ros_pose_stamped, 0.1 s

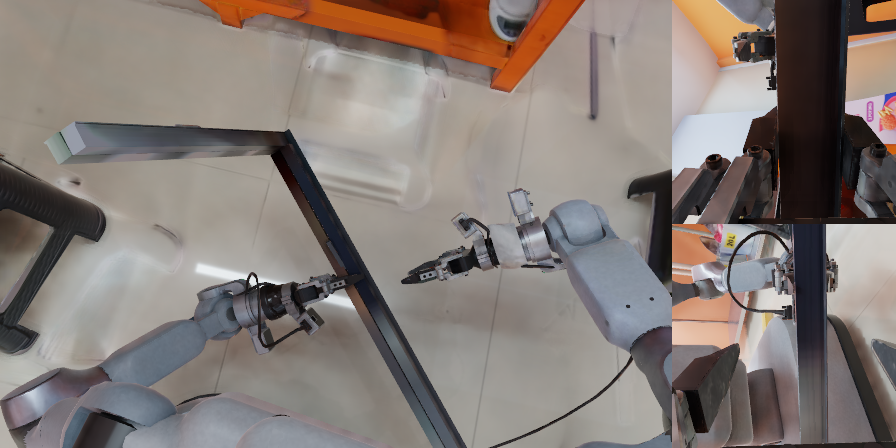R 359 -83 417, -52 77 -37, 38 -18 -91, 85. L 338 -4 381, 51 -77 39, 39 -19 -90, 29. Camera 146 51 1551, 22 2 -97, 33 -94 6
right_pose: {position: {x: 0.3594, y: -0.0827, z: 0.4173}, orientation: {x: -0.761, y: -0.327, z: 0.107, w: 0.550}}
right_gripper: {position: 0.0852}
left_pose: {position: {x: 0.3383, y: -0.0039, z: 0.3813}, orientation: {x: -0.099, y: 0.545, z: -0.766, w: 0.327}}
left_gripper: {position: 0.0287}

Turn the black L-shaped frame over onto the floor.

right_pose: {position: {x: 0.3596, y: -0.0826, z: 0.4173}, orientation: {x: -0.761, y: -0.327, z: 0.107, w: 0.550}}
left_pose: {position: {x: 0.3396, y: -0.0046, z: 0.3916}, orientation: {x: -0.094, y: 0.536, z: -0.771, w: 0.332}}
left_gripper: {position: 0.0000}
